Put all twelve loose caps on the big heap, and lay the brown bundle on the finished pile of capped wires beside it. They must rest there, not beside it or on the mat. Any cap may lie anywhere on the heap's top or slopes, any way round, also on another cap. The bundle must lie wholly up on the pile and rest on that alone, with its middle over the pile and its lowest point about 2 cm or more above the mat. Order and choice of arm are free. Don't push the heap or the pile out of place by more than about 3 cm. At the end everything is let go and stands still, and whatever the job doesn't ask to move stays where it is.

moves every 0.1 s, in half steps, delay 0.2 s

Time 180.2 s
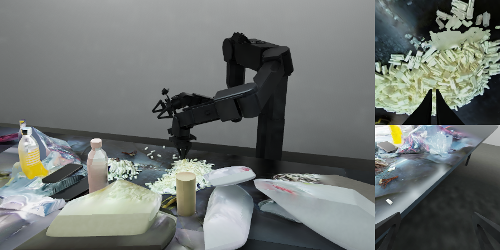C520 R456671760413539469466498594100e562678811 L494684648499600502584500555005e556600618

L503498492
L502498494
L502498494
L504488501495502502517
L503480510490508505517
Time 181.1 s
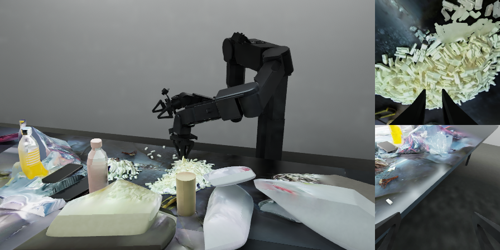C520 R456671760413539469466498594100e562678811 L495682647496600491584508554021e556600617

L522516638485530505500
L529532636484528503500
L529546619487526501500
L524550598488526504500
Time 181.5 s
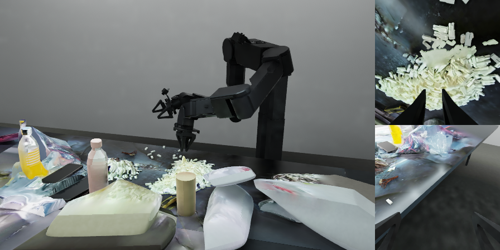C520 R456671760413539469466498594100e562678811 L496683669487596474590523538021e548604624

L520552556489518502500e450516548
L519550535489516500500e458504540
L508530514491512501500
L498514512
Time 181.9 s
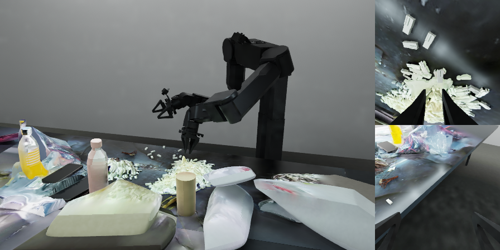C520 R456671760413539469466498594100e562678811 L500694680481592466593527523021e539611632

L498508506
L498504506e488492510
L499504508e488492510
L500500506
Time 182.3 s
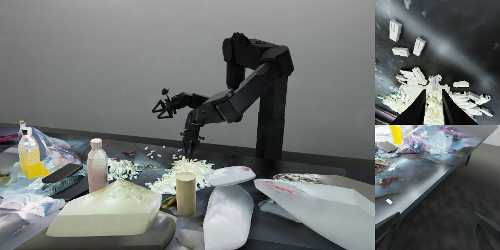C520 R456671760413539469466498594100e562678811 L500695681480592466593529523021e537611634

L495494507
L495496507
L495496507
L499498504
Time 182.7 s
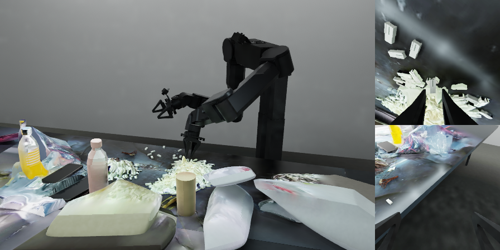C520 R456671760413539469466498594100e562678811 L500696681480592466593529522021e536610635

L499500502
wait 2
L499506497
L498514495
L496518492
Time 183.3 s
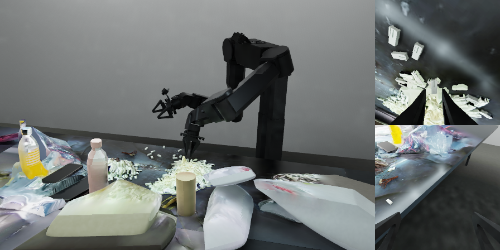C520 R456671760413539469466498594100e562678811 L500695682479592467593529522021e536610635

L498520493e490498509
L500518496e490498509
L500512494
L498506495
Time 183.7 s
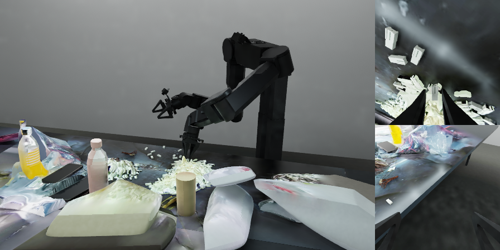C520 R456671760413539469466498594100e562678811 L499699681480592467593528521021e535610636

L500506496
L501506498
L501506498
L503504499
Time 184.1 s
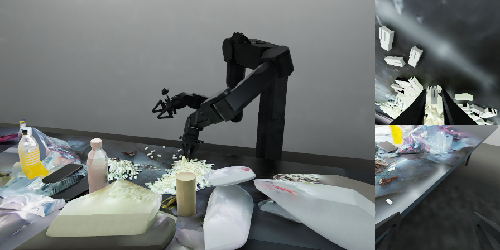C520 R456671760413539469466498594100e562678811 L498699680479592467593529522021e534610636

L503504499
L503504499
L503504499
L504504500
L503504499
hold
L503502499498500499486
L503502499498500499486
L504502501500500500494
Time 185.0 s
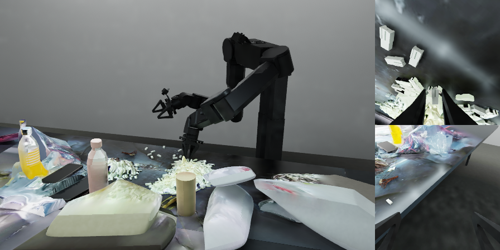C520 R456671760413539469466498594100e562678811 L498699680479592467593529522013e534610636

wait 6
L502490501503500499500
L502480501505500498500
L498448495510496497500
L494422487516494497500
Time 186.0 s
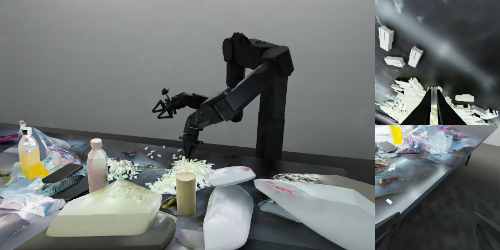C520 R456671760413539469466498594100e562678811 L499699680480592467593528522007e535609636

L475404452519492501500
L477408423522492499500
L478432385522488499500
L477452366522486498500
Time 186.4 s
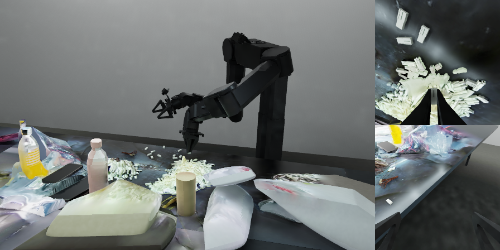C520 R456671760413539469466498594100e562678811 L500687674487597480594518528007e542600627

L472474349518482496500
L467482345518482498500
L468496360516482497500
L469504369513480499500
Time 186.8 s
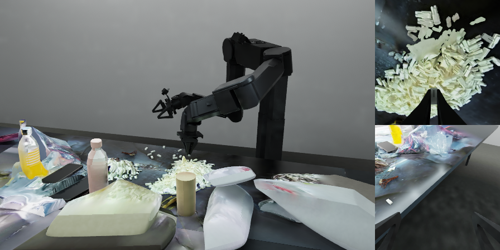C520 R456671760413539469466498594100e562678811 L500683654493600496594508533008e553592618

L473514405511484500500e503518499
L479522435509486499500e494528504
L489524472509490499500
L490516488
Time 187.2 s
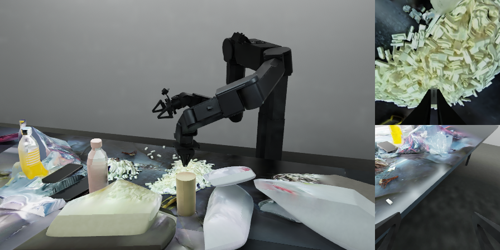C520 R456671760413539469466498594100e562678811 L496686634496600507591501541008e556592617

L487500500
L489494502
L489492500
L489492500
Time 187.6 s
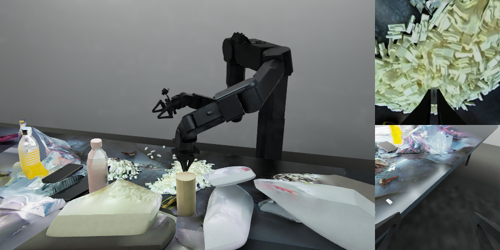C520 R456671760413539469466498594100e562678811 L497690631497600509590499544008e555595617

L489492500
L489492500
L491492501
L493494502
L496496500
L497498501
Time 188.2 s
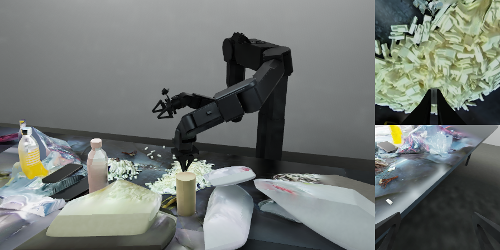C520 R456671760413539469466498594100e562678811 L496689631497600509590499544008e555595618

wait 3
L500496500499500502521
L500494500500500500521
L501474509498506499512
L498456518497512501500
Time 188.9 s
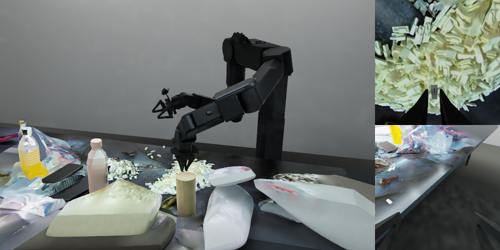C520 R456671760413539469466498594100e562678811 L495689631496599509590499544021e555595618

L494450564499520502500
L498462593497526501500
L499482630498534499500
L494492651498538499500
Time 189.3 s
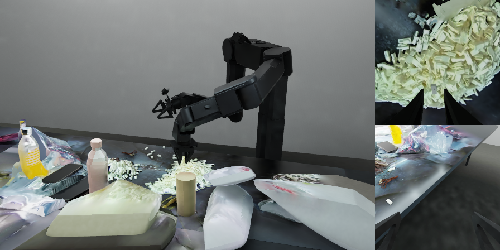C520 R456671760413539469466498594100e562678811 L494682637497600507593500537027e554592618

L495502660499542497500e441526540
L501512654499540497500e438534547
L502530650501536498500
L508542641497540497500
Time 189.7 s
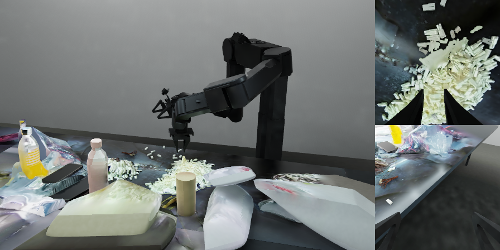C520 R456671760413539469466498594100e562678811 L490680667497600504599502511027e542594626

L507556613495538496500
L509566591496534494500
L511570547496526494500e470554547
L506566517495520496500e486550531
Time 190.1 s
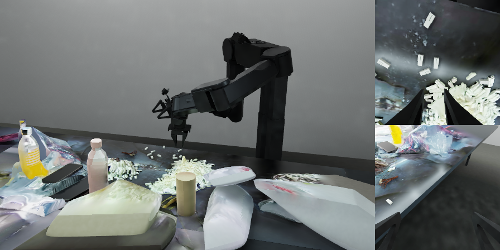C520 R456671760413539469466498594100e562678811 L490689692499600502599502484027e531602638

L506550500499508497500
L501532496498504499500
L501520496
L504516495
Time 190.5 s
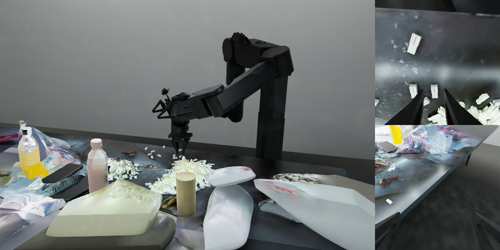C520 R456671760413539469466498594100e562678811 L491698694500600500597500474027e528608644

L507512494
L506508496
L507508498
L507508498
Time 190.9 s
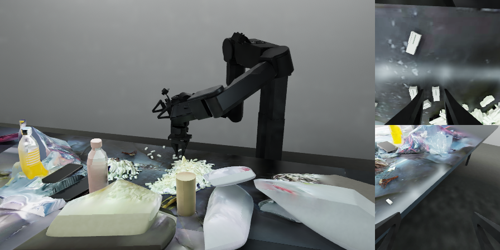C520 R456671760413539469466498594100e562678811 L490700693500600500596500473027e527609644

L505508498
L505506498
L503502499
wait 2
L503504499500500500481
L503506499500500500481
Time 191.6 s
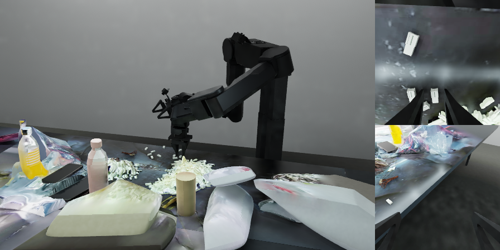C520 R456671760413539469466498594100e562678811 L491700693500600500596500473027e527610644

L503506499500500500492
L503504499
L503502499
L503498499
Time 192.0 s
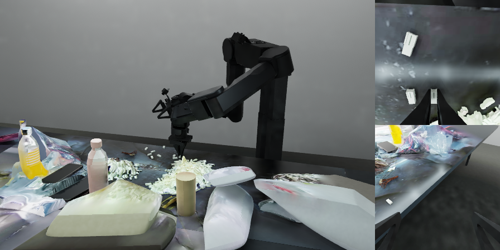C520 R456671760413539469466498594100e562678811 L491701693500600500596500473008e528610644

L503478499500496500500
L501458496500492500500
L502434471502488501500
L496414447500482504500
L495418409500478506500
L505434393500478504500
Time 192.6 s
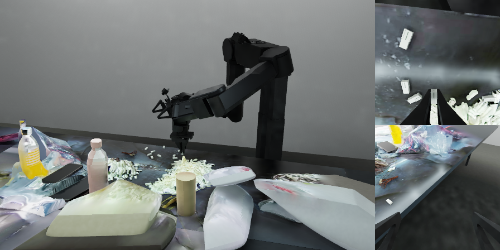C520 R456671760413539469466498594100e562678811 L493694690503600500598497481008e530606640

L510452380499474502500
L511458378501474503500e574476438
L508468375501472503500e574486444
L505480370501470503500
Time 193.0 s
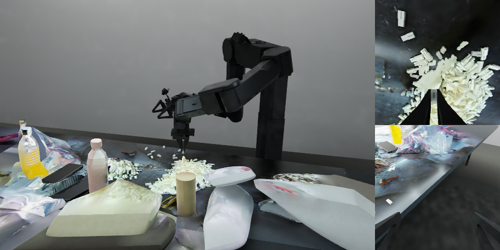C520 R456671760413539469466498594100e562678811 L495683665502600499600498499008e543597626

L507504381499472502500
L506516391497472501500
L506528432500476500500
L503538458498480499500
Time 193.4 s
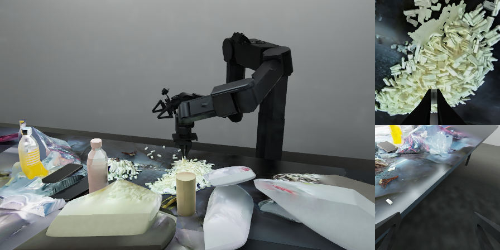C520 R456671760413539469466498594100e562678811 L497683643500600500599499517008e554596618

L502530484500490500500
L498518493
L494502500
L493498502
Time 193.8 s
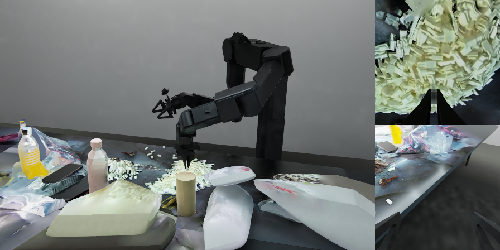C520 R456671760413539469466498594100e562678811 L499689637502600500597498525008e556599618

L492496504
L492496504
L493496502
L493496502
L495498502
L497498501
hold
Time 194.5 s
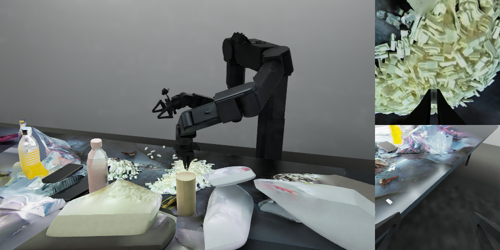C520 R456671760413539469466498594100e562678811 L498689637501600500597499526008e555599618

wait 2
L498496499500500500532
L498492499500500500532
L497472509502500501520
L495454519
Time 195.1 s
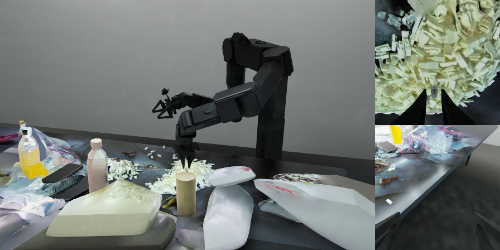C520 R456671760413539469466498594100e562678811 L498689637501600500597499526028e555599618

L480450561505502504500
L474460595507502505500
L474484633508504503500
L468496657509506503500
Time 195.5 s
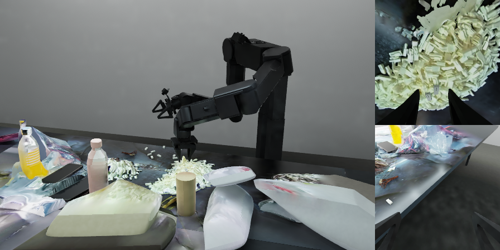C520 R456671760413539469466498594100e562678811 L494682646500600502596500530038e552597619

L474516659510508502500
L482536649511506500500e444562554
L491558622510504497500e455574552
L491570601511502498500
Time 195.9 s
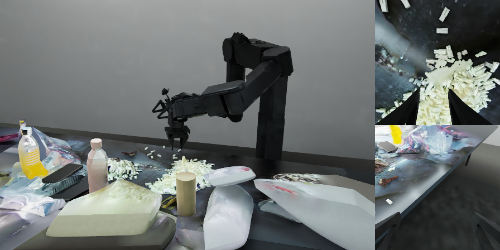C520 R456671760413539469466498594100e562678811 L486682671496600506596502529038e543601626

L492566550507498498500
L496562516504496500500
L500548494
L505538491
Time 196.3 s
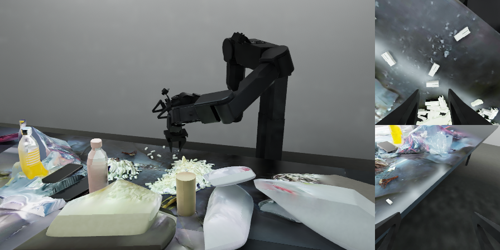C520 R456671760413539469466498594100e562678811 L484695689496599513596501527038e536613635

L504522495
L506516496
L505512493
L506510496
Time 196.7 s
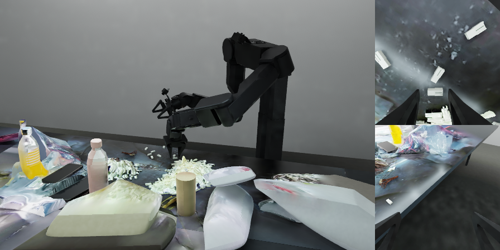C520 R456671760413539469466498594100e562678811 L484699688495599513596501529038e536616636

L507508498
L509508499
L509508499
L509508499
L507506498
L504504500
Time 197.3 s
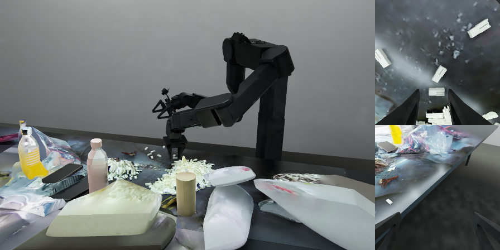C520 R456671760413539469466498594100e562678811 L484700687495599513596501530038e537616636

hold
hold
L501502498500500500478
L501504498500500500478
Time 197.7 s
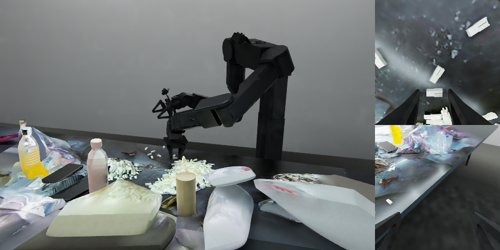C520 R456671760413539469466498594100e562678811 L484700687496599513596500529038e537616636

L500504500500500500489
hold
L500500500
L500498500
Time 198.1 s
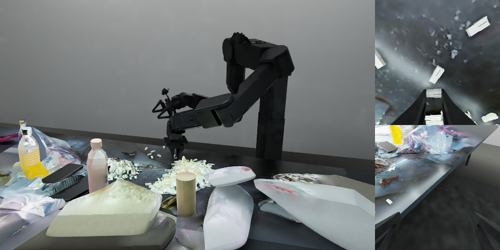C520 R456671760413539469466498594100e562678811 L484701687496599513596500529019e537616636

L501476498501498498500
L501454498501496498500
L505426474501492503500
L505404446500490504500
L514408403498486506500
L523424385498486506500
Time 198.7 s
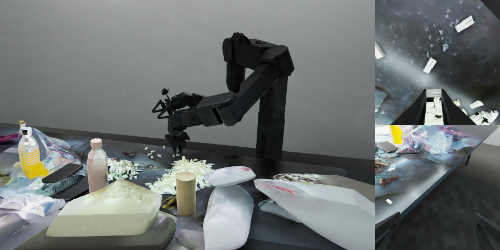C520 R456671760413539469466498594100e562678811 L487694684499599512595497532019e540613632

L534448372499486502500e589466432
L534460366499484502500e589474443
L525482379500482504500
L527510386497482501500
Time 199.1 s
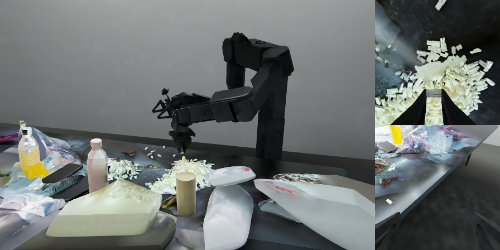C520 R456671760413539469466498594100e562678811 L493682661497599510591499541019e554604620

L517528425498486499500
L509536459498488499500
L501528485500492500500
L497516497
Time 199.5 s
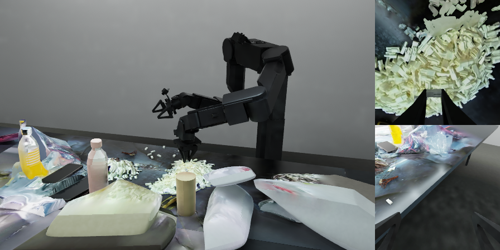C520 R456671760413539469466498594100e562678811 L499686642496600508587499550019e563603615

L492502499
L492498504
L492496504
L492496504
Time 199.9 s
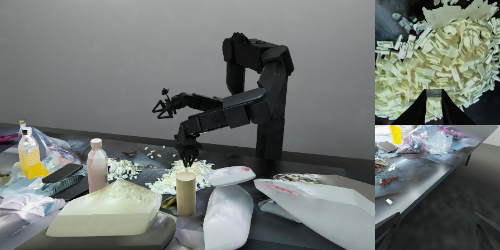C520 R456671760413539469466498594100e562678811 L499689641497600508586499551019e564605615

L493496502
L493496502
L496496500
L497498501
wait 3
L499496502500500500521
L499494502500500500521
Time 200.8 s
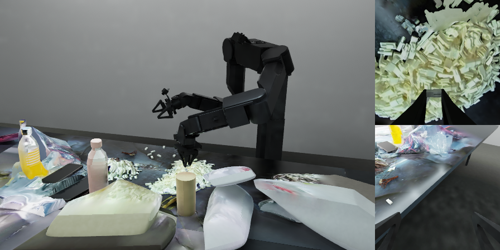C520 R456671760413539469466498594100e562678811 L499688641496600509586499551019e564605615

L495474513500494500512
L492454523500488500500
L481456570500482500500
L467462601497472501500
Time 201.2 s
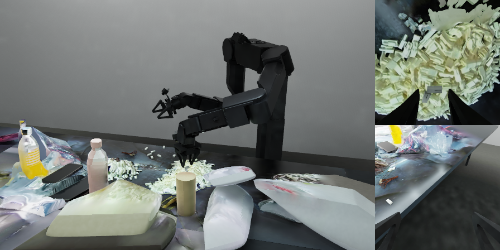C520 R456671760413539469466498594100e562678811 L498687642497600508583498556039e563605615

L464484644500474500500
L463500670503474497500
L474524669504472495500
L476534657502468494500
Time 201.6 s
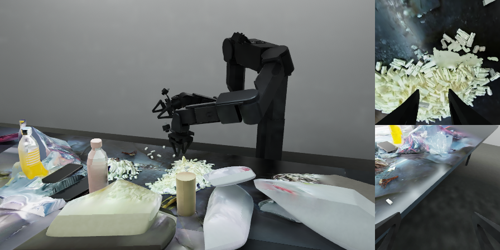C520 R456671760413539469466498594100e562678811 L489682664496600502562501578039e554610622

L482542630502468494500
L482548608501468496500
L489556560498468495500e455528560
L494558528498472495500e468518546
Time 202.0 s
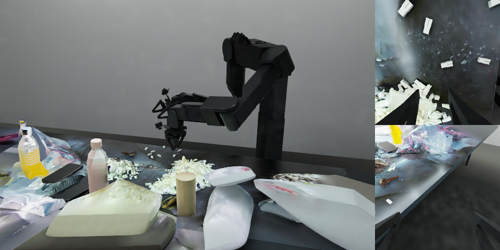C520 R456671760413539469466498594100e562678811 L485689689498600502543499591039e541620634

L501544498494484493500
L499530491497490497500
L503522492
L506516496
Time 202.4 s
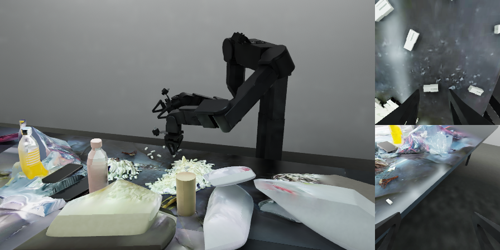C520 R456671760413539469466498594100e562678811 L483698695500600501527499596039e535625643

L502506494e492486499
L503504497e492486499
L500500500500500500500
L500500500
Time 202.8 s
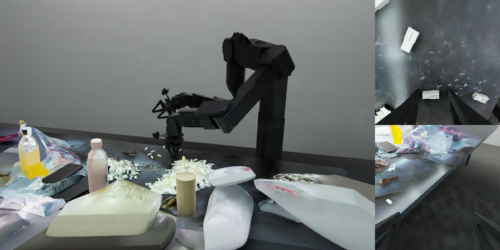C520 R456671760413539469466498594100e562678811 L483701695500600502525498597039e535626644

hold
hold
L499500497500500500478
L500500496500500500478
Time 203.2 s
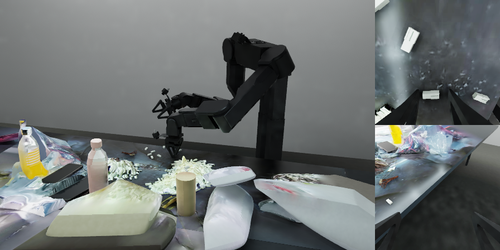C520 R456671760413539469466498594100e562678811 L483701695500600502525498597039e535625644

L501500496501500498489
L502500494
L502498494
L502496494e492480497
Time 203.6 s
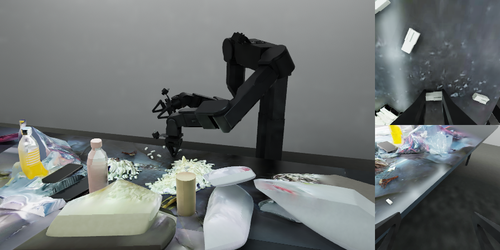C520 R456671760413539469466498594100e562678811 L483701695500600502524498597020e534625644

L502478484498502499500e495466485
L501458473496506500500
L504444442499508502500
L506440415499510502500
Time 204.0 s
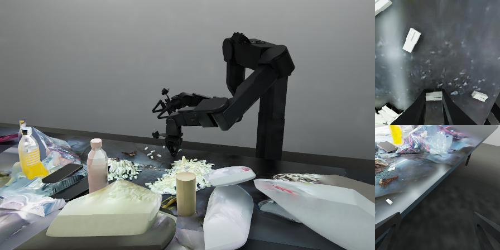C520 R456671760413539469466498594100e562678811 L483698693501600502525498597020e535621641

L510440380497508501500
L510440369499510504500
L512446364499510504500
L511452359499510502500
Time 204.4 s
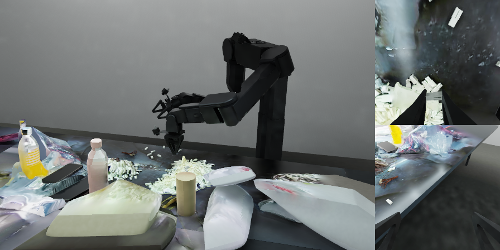C520 R456671760413539469466498594100e562678811 L485690677501600501533498594020e541612631

L509462354497510501500
L505470340495504502500
L506492355496502500500
L506514372496502500500
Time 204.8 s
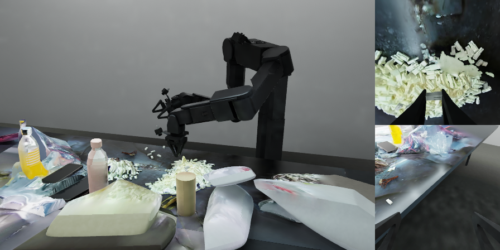C520 R456671760413539469466498594100e562678811 L489681648501600502546498589020e553603619

L507536417496502499500
L507546451496502499500
L508538479
L510532495
